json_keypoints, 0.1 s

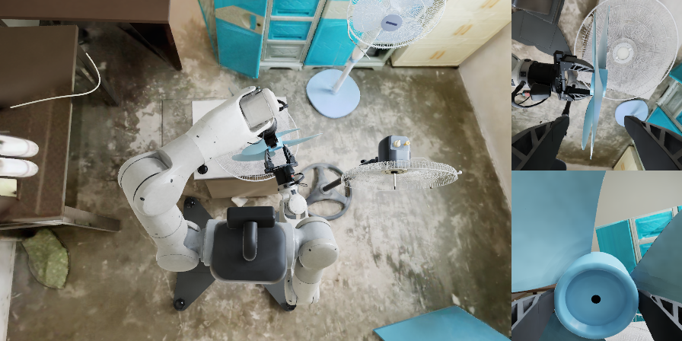R 389 -125 287, 96 27 12, 29 -93 -21, 71. L 362 -76 514, 17 -22 -96, 92 37 8, 55. Camera -23 39 1409, 27 -7 -96, -3 -100 7
{"right": {"points": [274.8, -157.9, 272.5, 376.2, -83.0, 296.4, 402.6, -167.8, 277.8]}, "left": {"points": [341.8, -49.4, 629.5, 396.6, -62.0, 517.1, 327.7, -90.0, 511.4]}}

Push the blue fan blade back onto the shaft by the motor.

{"right": {"points": [240.7, -164.3, 280.3, 350.8, -113.9, 299.2, 363.0, -161.8, 288.7]}, "left": {"points": [338.8, -43.8, 652.7, 394.8, -55.8, 540.7, 325.4, -84.4, 534.4]}}
